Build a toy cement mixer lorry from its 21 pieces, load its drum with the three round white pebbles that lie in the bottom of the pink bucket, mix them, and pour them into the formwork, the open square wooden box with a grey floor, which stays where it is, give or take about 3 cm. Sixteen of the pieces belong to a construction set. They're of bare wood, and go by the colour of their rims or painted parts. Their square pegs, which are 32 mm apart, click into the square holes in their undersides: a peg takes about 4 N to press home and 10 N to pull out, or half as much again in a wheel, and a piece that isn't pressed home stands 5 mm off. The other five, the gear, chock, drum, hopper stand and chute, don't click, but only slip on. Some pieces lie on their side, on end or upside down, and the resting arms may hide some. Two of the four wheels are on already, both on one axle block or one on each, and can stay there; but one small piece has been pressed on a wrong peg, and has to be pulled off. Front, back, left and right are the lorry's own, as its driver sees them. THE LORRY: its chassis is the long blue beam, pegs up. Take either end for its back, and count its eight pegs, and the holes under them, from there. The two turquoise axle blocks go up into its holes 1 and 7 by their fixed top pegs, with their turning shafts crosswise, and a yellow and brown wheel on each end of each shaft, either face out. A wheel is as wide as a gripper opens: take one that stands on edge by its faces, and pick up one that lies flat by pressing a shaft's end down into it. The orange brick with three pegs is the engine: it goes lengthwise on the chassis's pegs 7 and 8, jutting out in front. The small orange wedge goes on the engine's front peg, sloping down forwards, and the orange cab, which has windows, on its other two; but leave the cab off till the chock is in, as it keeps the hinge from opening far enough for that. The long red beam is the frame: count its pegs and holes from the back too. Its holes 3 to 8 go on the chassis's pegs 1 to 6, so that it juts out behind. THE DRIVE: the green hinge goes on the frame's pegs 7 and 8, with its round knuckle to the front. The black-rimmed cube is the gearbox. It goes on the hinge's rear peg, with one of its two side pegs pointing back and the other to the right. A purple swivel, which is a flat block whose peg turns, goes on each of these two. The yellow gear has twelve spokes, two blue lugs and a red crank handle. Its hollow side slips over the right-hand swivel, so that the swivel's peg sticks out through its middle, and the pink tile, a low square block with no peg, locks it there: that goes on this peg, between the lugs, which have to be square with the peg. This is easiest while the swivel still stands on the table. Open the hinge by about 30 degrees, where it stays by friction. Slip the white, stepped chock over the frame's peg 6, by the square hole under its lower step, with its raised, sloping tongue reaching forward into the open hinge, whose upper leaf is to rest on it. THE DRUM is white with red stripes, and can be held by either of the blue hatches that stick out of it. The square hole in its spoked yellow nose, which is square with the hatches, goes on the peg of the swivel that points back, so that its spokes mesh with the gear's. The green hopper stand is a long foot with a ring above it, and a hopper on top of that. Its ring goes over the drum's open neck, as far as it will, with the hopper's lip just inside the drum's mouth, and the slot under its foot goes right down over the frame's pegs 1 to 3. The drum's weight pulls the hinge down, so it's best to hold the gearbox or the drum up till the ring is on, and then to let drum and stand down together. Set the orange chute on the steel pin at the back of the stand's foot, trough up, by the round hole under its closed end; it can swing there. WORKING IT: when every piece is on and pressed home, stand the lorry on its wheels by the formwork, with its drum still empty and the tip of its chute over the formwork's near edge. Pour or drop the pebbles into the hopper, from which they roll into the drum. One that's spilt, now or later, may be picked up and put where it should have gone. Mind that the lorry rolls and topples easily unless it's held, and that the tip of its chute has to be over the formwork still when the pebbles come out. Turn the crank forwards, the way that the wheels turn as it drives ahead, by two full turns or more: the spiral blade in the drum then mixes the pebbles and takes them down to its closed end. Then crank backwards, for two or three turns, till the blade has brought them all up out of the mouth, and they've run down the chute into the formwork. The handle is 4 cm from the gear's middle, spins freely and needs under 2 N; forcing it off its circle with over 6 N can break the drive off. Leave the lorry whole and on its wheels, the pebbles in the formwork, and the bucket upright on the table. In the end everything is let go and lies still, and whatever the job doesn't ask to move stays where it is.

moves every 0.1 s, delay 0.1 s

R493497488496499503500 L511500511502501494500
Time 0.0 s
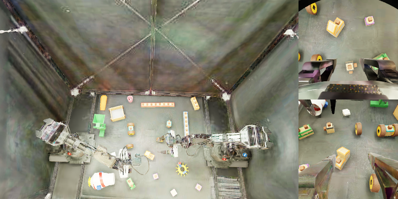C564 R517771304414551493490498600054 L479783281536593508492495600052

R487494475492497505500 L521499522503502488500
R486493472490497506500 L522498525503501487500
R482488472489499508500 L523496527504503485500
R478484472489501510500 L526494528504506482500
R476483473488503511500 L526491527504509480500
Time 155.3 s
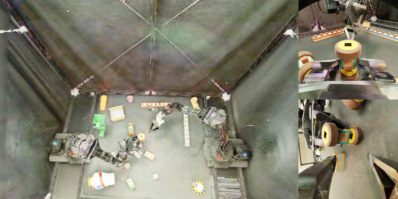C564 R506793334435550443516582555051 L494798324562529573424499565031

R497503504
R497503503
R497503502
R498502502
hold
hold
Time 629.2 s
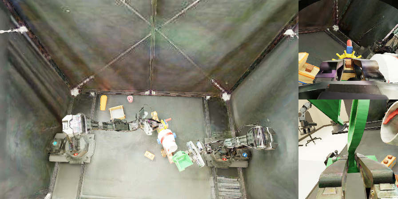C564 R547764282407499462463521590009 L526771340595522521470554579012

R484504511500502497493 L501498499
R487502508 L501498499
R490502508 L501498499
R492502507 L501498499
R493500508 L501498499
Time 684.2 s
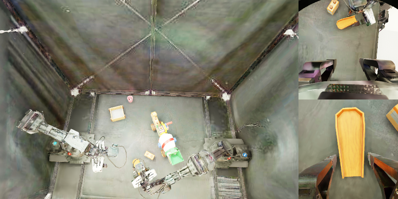C564 R491808273472583548588502548051 L448755281527595487494515599051

R500500499500500501460
R500500500501500500462
R500500499500500500463
R500499499500500500463
R500500499500500500463
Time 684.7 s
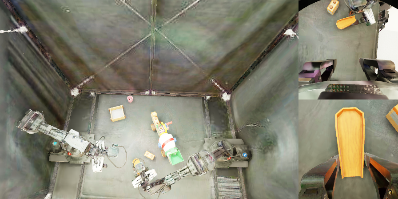C564 R491808273471583549588502548039 L448755281527595487494515599051

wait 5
R502486498
R503472496
R512464493500504501490
R520456488500506502490
R528459484500507503490
R535466485501509502490
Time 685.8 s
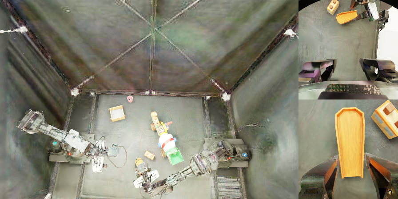C564 R498799272477582553591499541039 L448755281527595487494515599051

R534472488501508501490
R535474491502508501490
R536473493503509502490
R534474493503508502490
R537476493503508503490
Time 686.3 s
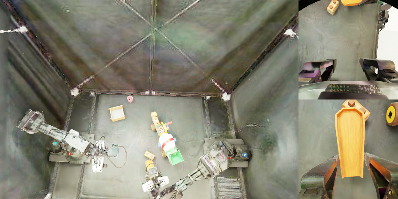C564 R513791268484579560596498528039 L448755281527595487494515599051

R538479494503508503490
R535481495503508502490
R523486497502505501490
R520491499502504502490
R519494499502504502490
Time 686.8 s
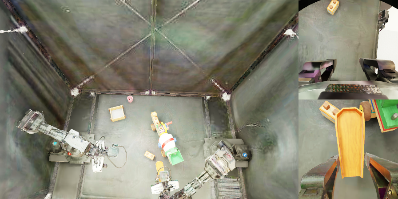C564 R524787266489575565598499518039 L448755281527595487494515599051

R519493498502503502490
R517493498502502502490
R515494499501502502490
R512494500501502502490
R511494499501502502490
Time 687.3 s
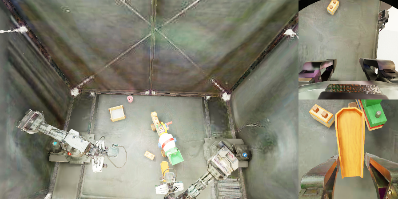C564 R531786266491572568599501513039 L448755281527595487494515599051

R511494499
R512494499501502501490
R509494499
R506494499
R504495500
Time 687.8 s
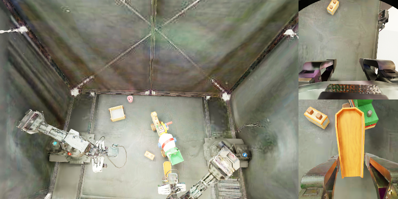C564 R534786266492571570599501511039 L448755281527595487494515599051

R504495500
R502495499
R502498499
hold
hold
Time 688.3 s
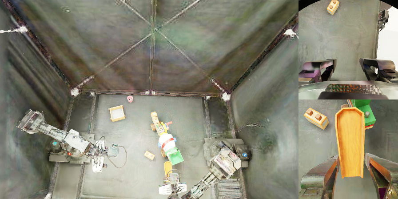C564 R535785266491571570599502511039 L448755281527595487494515599051

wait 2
R504501505
R508502510
R510502514
R510502515
R506502511
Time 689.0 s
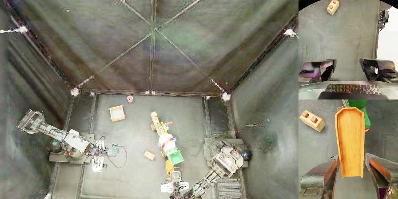C564 R538785269491571569599502511039 L448755281527595487494515599051

R505501509
R504502510
R503501509
R503501509
R503501510
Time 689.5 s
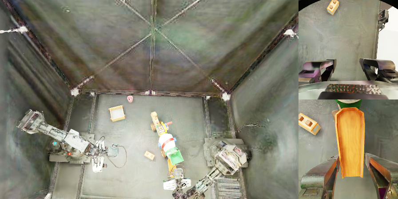C564 R541785272491572569599502511039 L448755281527595487494515599051

R502502508
R501502508
R501502507
R501501507
R500501506
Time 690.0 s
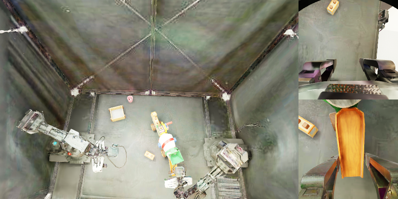C564 R543785274491572569599502511039 L448755281527595487494515599051

R499502505
R498502504
R498502503
R498501504
R498501504
R499502503
R499502502
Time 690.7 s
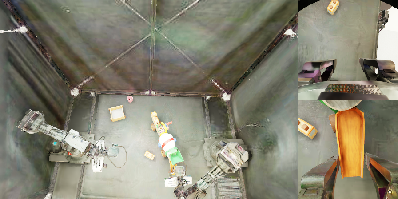C564 R543785275491572569599502511039 L448755281527595487494515599051

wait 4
R502501499
R503502498
R503502499
R503501499
R502502498
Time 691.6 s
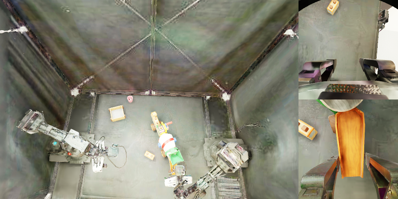C564 R543786275491571569599502510039 L448755281527595487494515599051

R502501498
R502501498
R502501498
R501501498
R501501498
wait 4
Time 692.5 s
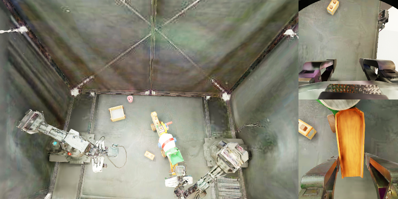C564 R543786275491571569599502510039 L448755281527595487494515599051

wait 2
R500502500499499500490
R500502499
R500502500
R500502500
R500502500
hold
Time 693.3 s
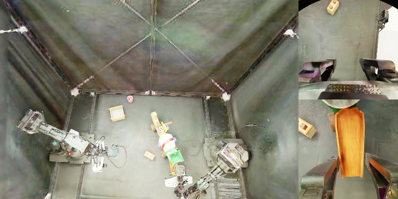C564 R543787275490572569599502512039 L448755281527595487494515599051

hold
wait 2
R501501500499499500490
R501502500
R500502500
R500501500
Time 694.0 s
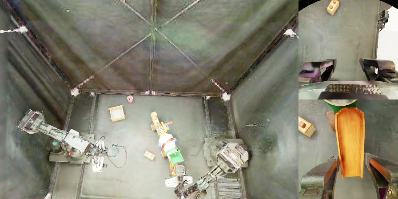C564 R543788275490573568599502512039 L448755281527595487494515599051

R500501500
R500502501
hold
hold
hold
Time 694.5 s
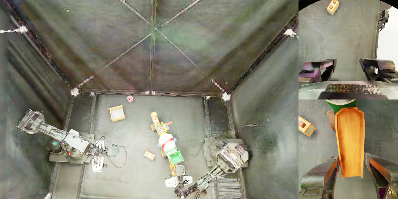C564 R543789275490573568599502513039 L448755281527595487494515599051

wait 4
R500500500499500500515
R500500501500500500515
R500500501500500500513
hold
R500490493
R501481485
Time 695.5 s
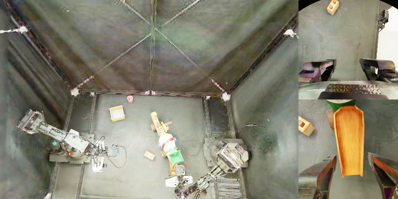C564 R544789275490572568599502512051 L448755281527595487494515599051

R491476481499498498500
R481475480498497496500
R470479487497495494500
R462483492497494492500
R463487497496494492500
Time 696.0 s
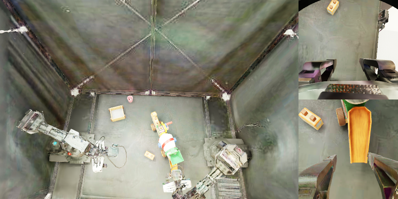C564 R538781268492574566598495518051 L448755281527595487494515599051

R462487499496491491500
R459487498495488490500
R471490499496491493500
R473491500496491493500
R471490499496487491500
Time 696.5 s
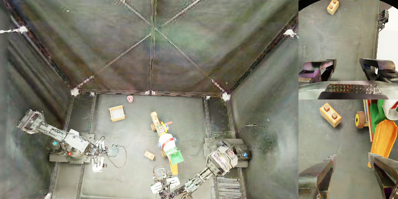C564 R524777268495579561593481533051 L448755281527595487494515599051

R468490499495484490500
R468490502495483490500
R471491503495483491500
R473491502496482491500
R475492502496482491500
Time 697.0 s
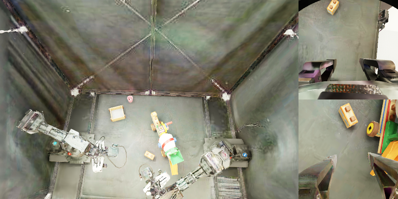C564 R512775268495584554573466559051 L448755281527595487494515599051

R476492502496482491500
R478493503496482492500
R479494503496482492500
R480493503496482492500
R482493503496482492500
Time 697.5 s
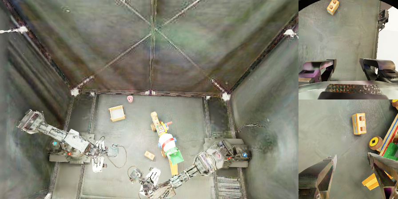C564 R505775269495588548545459579051 L448755281527595487494515599051

R483493503496481493500
R483494504496481493500
R484494504496481493500
R485494505496481493500
R486494505496481493500
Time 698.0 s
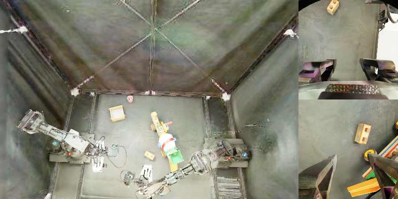C564 R500776270496590542511458590051 L448755281527595487494515599051

R487495505496481493500
R488495505496481494500
R488495505496481494500
R488495505496481494500
R489495506496481494500
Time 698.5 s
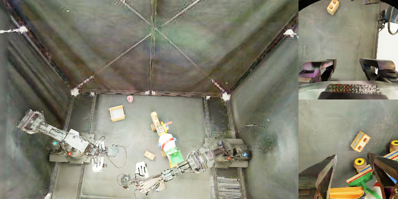C564 R497777272498593537477463590051 L448755281527595487494515599051

R490495506495481494500
R491496505495481494500
R491496506495481494500
R492495506495480494500
R492496507495480494500
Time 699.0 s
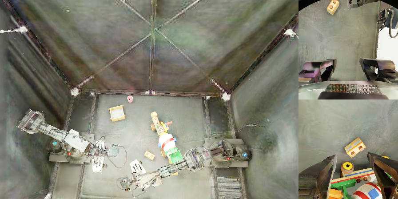C564 R495778275501595532448473581051 L448755281527595487494515599051

R493496506495480495500
R493496507495480495500
R494496506495480495500
R494497506495480495500
R494496507494480495500
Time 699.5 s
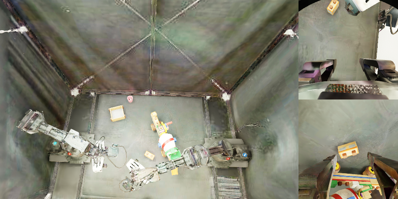C564 R494780278504596526420488559051 L448755281527595487494515599051

R495498508494481495500
R496498508494481495500
R497498508494480495500
R497498507493480495500
R498499508493480495500
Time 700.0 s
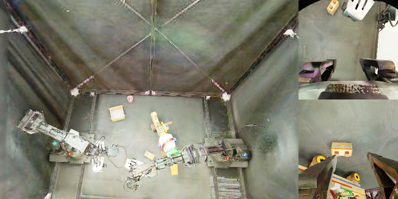C564 R494782281508597521406500534051 L448755281527595487494515599051

R498499508493480495500
R500500509493480495500
R500500508492480495500
R501501508492480495500
R502501509492480495500
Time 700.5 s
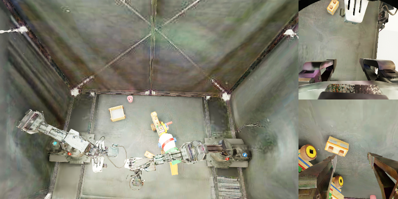C564 R494784284513598514401513499051 L448755281527595487494515599051

R503501510492480495500
R503500509491480495500
R502499509490480496500
R503500510490481496500
R504502510490481496500
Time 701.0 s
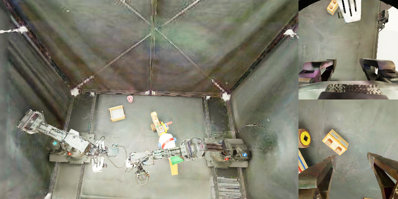C564 R495786289518598506408519466051 L448755281527595487494515599051

R505501510490480496500
R505501510490480497500
R505501510489481497500
R504499511488481498500
R504499512488481499500
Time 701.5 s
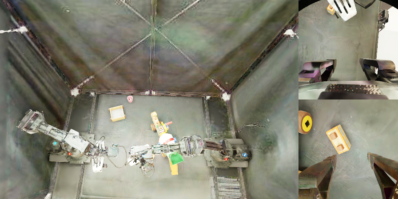C564 R498789293524597498425518436051 L448755281527595487494515599051

R506500513488482499500
R505499512487482500500
R505500510487483501500
R504499510488484502500
R502496505492490502500
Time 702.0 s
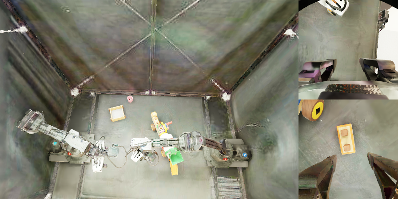C564 R501794298530595488447506415051 L448755281527595487494515599051

R501495502496495502500
R500497500497498502500
R500498498497498503500
R501498499498498503500
R500497500498498503500
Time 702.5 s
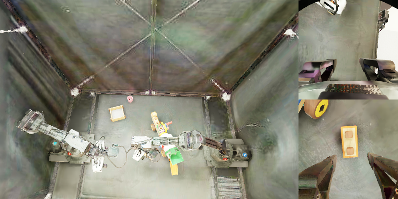C564 R502797298531594486451504413051 L448755281527595487494515599051

R499495500498498503500
R498491500498499504500
R498489500498499504500
R498487500498499503500
R497485501499500504500
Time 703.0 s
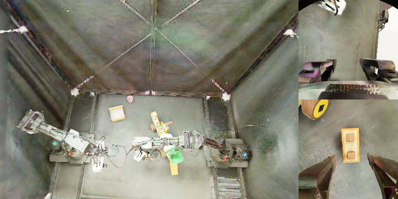C564 R503800298532594486453503412051 L448755281527595487494515599051

R496485501499500504500
R496486501499500504500
R497489501499500503500
R498493500
R499497500
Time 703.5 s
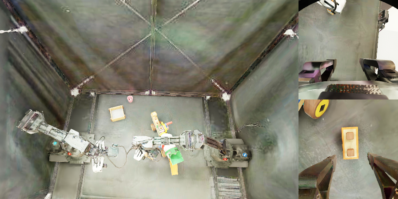C564 R503797298529595485452501412051 L448755281527595487494515599051

hold
hold
R501505498
R502511496
R505516495
R506518495
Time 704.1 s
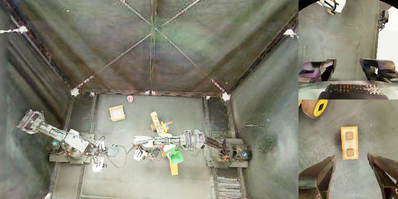C564 R503799298528595485452500412051 L448755281527595487494515599051

R505516496
R505515495
R505512495
R505511495
R504510494
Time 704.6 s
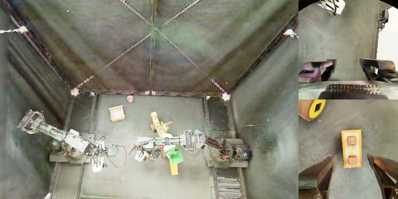C564 R505805298528595485451500413051 L448755281527595487494515599051

R504510495
R504511494
R504510494
R503507494
R503505495
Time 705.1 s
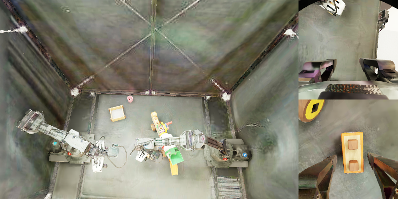C564 R505807298528595485451500413051 L448755281527595487494515599051

R503504495
R503504496
R502504496
R502503496
R502503498
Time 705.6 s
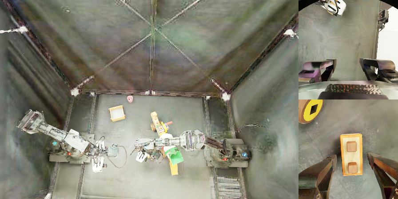C564 R506808297528595485452500412051 L448755281527595487494515599051

R501502499
hold
hold
R500501500500500499460
R500501500500500499460
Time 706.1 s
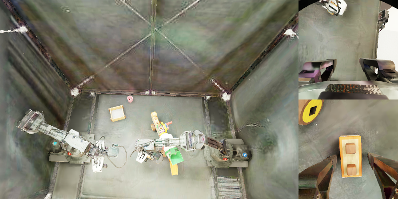C564 R506808296529595485452501412039 L448755281527595487494515599051

R500501500500500499462
R499502501500500500471
R498502500500500500471
R499502500500500500471
hold
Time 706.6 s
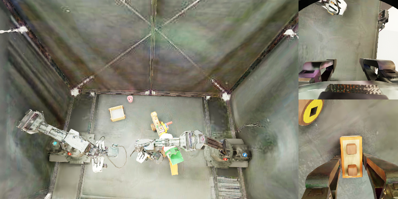C564 R506808296529595485452501412031 L448755281527595487494515599051

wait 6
R494487499
R488473497500501500490
R486458505500504503490
R488451513500507505490
R491443525500510508490
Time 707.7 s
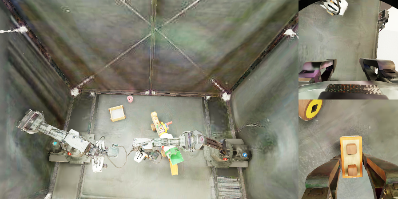C564 R502799296529595484451500413031 L448755281527595487494515599051

R494433535501512511490
R498430541501513512490
R501429540501514513490
R506430538502514513490
R509430537502513512490
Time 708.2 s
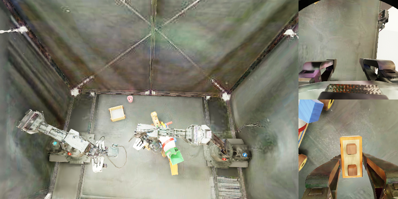C564 R501775311512598482437494423031 L448755281527595487494515599051

R514436536501513511490
R516441537501514510490
R516463539500515505490
R516486539499515499490
R512496531499512498490
